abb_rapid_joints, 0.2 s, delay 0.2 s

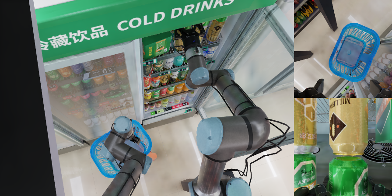R joints 79 -62 100 -218 -87 0, 790 -313 409, 99 -14 0, 14 99 0, 67. L joints 46 -80 129 -139 -90 4, 402 99 35, 0 0 -100, 74 67 0, 87. Camera 160 63 1302, 32 -10 -94, -28 -96 0
T_ROB_R: MoveAbsJ [78.5,-61.6,100.1,-218.2,-86.6,0.4], vmax, fine, tool0;
T_ROB_R: g_MoveTo 66.6;
T_ROB_L: MoveAbsJ [45.7,-79.7,128.8,-139.0,-90.2,3.7], vmax, fine, tool0;
T_ROB_L: g_MoveTo 86.8;

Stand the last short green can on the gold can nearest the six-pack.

T_ROB_R: MoveAbsJ [78.7,-60.6,99.8,-218.9,-86.8,0.0], vmax, fine, tool0;
T_ROB_R: g_MoveTo 81.6;
T_ROB_L: g_MoveTo 87.2;
